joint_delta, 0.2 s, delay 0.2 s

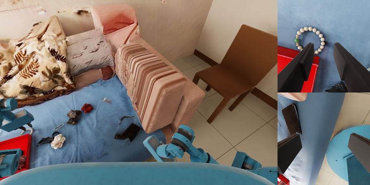R joints -76 87 38 -114 5 100 102, 310 -79 120, 32 18 -93, -68 -64 -36, 72. L joints -110 -68 84 -65 -14 79 -24, 493 730 42, 15 10 -98, 61 -79 1, 31. Torso joints 115. Base. Camera 60 -1 859, 68 -1 -74, -1 -100 1

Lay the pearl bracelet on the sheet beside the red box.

L487498517585502430512500 B500500500
